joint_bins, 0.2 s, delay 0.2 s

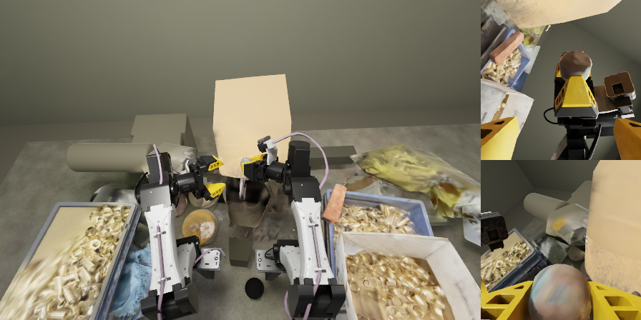R joints 1 55 58 -39 -55 -3, 242 -28 508, 45 83 -33, 71 -55 -44, 36. L joints 15 50 61 -65 73 -66, 189 56 524, 42 -87 -25, 52 1 85, 70. Camera -146 -20 1120, 55 2 -84, 3 -100 -1

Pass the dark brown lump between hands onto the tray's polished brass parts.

129 128 127 130 127 129 60 128 128 128 129 128 128 186
